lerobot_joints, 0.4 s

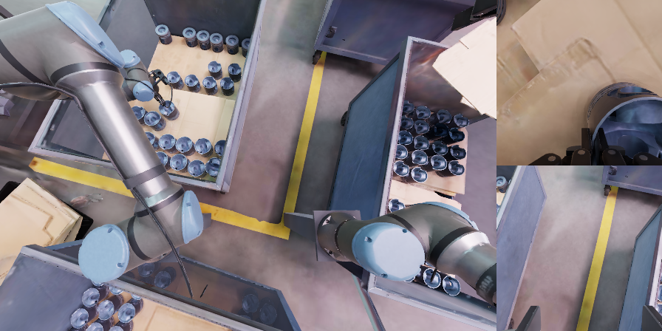R joints -74 -55 -111 -78 84 16, 376 -372 744, 46 1 -89, -2 -100 -2, 87. L joints -65 -156 -85 -29 92 72, 670 481 67, 0 0 -100, -74 -68 0, 7. Camera 100 -1 961, 22 0 -97, 0 -100 0
{"right_j1.pos": -73.7, "right_j2.pos": -55.0, "right_j3.pos": -111.4, "right_j4.pos": -78.1, "right_j5.pos": 83.8, "right_j6.pos": 15.7, "right_grip.pos": 99, "left_j1.pos": -65.1, "left_j2.pos": -155.6, "left_j3.pos": -85.0, "left_j4.pos": -29.2, "left_j5.pos": 91.9, "left_j6.pos": 72.1, "left_grip.pos": 8}

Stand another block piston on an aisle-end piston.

{"right_j1.pos": -73.7, "right_j2.pos": -55.0, "right_j3.pos": -111.4, "right_j4.pos": -78.1, "right_j5.pos": 83.8, "right_j6.pos": 15.7, "right_grip.pos": 100, "left_j1.pos": -65.0, "left_j2.pos": -153.3, "left_j3.pos": -86.1, "left_j4.pos": -30.5, "left_j5.pos": 91.7, "left_j6.pos": 72.2, "left_grip.pos": 0}
